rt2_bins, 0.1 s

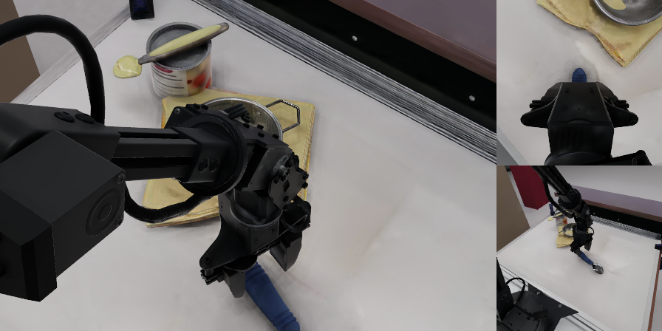R 281 0 40, 1 0 -100, 93 -38 1, 41. Camera 26 -170 621, 47 33 -82, 57 -82 0

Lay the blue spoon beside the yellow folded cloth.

0 128 128 126 128 128 128 65
